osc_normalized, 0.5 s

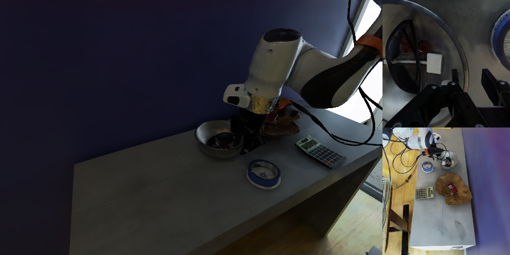R 485 399 79, 20 -2 -98, -97 11 -20, 35. Camera 162 782 458, 72 -44 -53, -53 -85 -1

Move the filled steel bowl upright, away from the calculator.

[0.007, -0.002, -0.031, 0.000, 0.000, 0.000, 0.21]
